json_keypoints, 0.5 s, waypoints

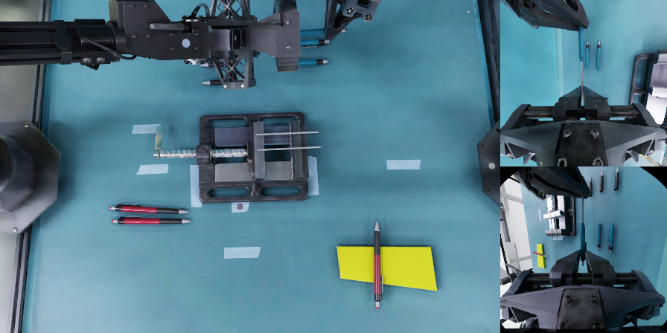R 220 -112 124, -47 33 -82, 87 0 -50, 8. L 215 15 112, 47 -36 -81, -87 -3 -49, 0. Camera -156 1 782, 22 3 -98, -1 -100 -4
{"right": {"points": [276.7, -152.1, 221.9, 207.8, -112.2, 131.0, 232.2, -112.0, 117.0]}, "left": {"points": [159.1, 57.7, 209.4, 206.2, 14.3, 107.5, 223.6, 14.9, 117.2]}}

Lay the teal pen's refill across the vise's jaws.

{"right": {"points": [276.6, -152.0, 221.8, 211.2, -112.0, 128.9, 228.5, -111.9, 118.9]}, "left": {"points": [157.1, 94.3, 209.0, 204.1, 51.0, 106.9, 221.6, 51.6, 116.7]}}
